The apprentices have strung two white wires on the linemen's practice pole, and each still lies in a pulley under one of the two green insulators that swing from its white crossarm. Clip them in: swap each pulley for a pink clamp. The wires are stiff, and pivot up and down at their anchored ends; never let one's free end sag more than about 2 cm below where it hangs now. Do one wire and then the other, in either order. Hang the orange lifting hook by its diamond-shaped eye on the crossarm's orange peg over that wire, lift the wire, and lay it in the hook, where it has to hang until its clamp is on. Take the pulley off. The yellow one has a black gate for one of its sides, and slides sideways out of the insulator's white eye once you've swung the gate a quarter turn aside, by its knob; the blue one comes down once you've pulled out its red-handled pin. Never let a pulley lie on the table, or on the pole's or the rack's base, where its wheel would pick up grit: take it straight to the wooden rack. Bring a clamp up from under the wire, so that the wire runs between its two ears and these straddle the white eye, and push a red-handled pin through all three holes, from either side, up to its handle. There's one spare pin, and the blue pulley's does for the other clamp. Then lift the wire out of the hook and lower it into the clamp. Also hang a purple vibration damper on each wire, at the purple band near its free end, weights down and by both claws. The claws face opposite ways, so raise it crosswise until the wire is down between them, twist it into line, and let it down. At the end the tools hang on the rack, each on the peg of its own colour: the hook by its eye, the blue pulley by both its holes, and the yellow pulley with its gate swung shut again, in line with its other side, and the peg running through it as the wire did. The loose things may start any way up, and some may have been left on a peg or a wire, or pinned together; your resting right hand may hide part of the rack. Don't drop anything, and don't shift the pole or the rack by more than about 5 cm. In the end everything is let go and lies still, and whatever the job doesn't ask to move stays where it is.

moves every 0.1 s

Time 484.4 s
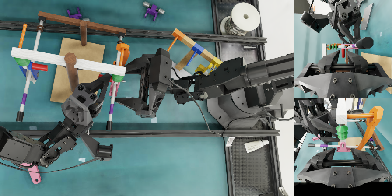C571 R516657294412546509511501599062 L512646294561509579499599489026

hold
hold
hold
R513494500 L491499488
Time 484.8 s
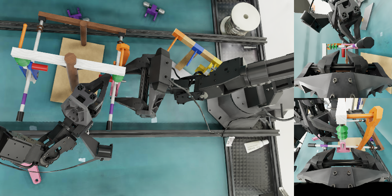C571 R517657294412546509511501599062 L512646295560509580499599489026

R527487499 L482498476
R524490498 L485498477
R516498495503498500500 L497485477499507500500
R512505495509497499500 L507471482499511499500
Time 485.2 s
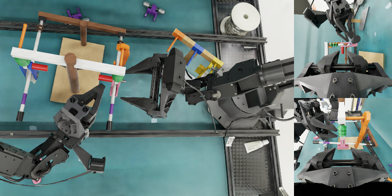C571 R523654293411545510511499599062 L510645287562510578499599489026

R512506494513497500500 L511460483499513499500
R510505495509498500500 L508468487499511499500
R507504494510498501494 L511466488499512500500
R506504493513498500494 L514462489499514500500
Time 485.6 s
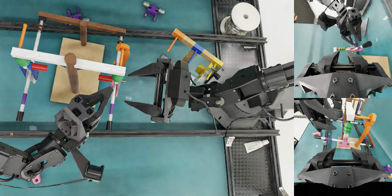C571 R525654291410542513508485599059 L514636283572511568496599488026

R505505491515498500500 L516456489498516500500
R504505488516498499492 L519454499497517500500
R502505487517499499492 L521455507496517500500
R501503488514499499495 L518460510497515500500
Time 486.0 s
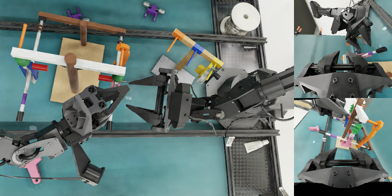C571 R526655287410540519505466594050 L520624282584516552491599486026

R498500487514500500492 L516462515497515500505
R497499486515500500492 L516464519497517500505
R498499486514499500495 L515465520497516499500
R497497485515499500491 L510465525498516498500
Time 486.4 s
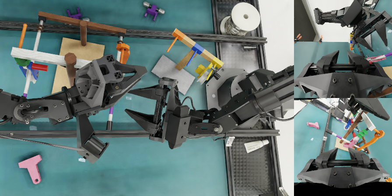C571 R525655283410536526504449586041 L527616289591519536486598484030

R496496485517500500492 L506466527498518498500
R497497486514500500495 L503469523499516498500
R498495484515500500491 L495475521498517500506
R498495482519500500492 L489482516497519502506
